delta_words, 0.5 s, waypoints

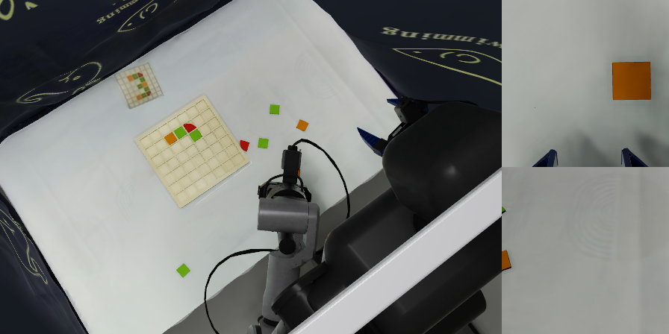R 307 1289 421, -58 58 57, 72 4 70, 102. L 84 1363 264, 3 91 40, 100 1 -8, 34. Camera 1415, 0 97 23, 100 0 0

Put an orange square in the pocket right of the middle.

L right 29 down 20 away 26 tipaway 0 close 1
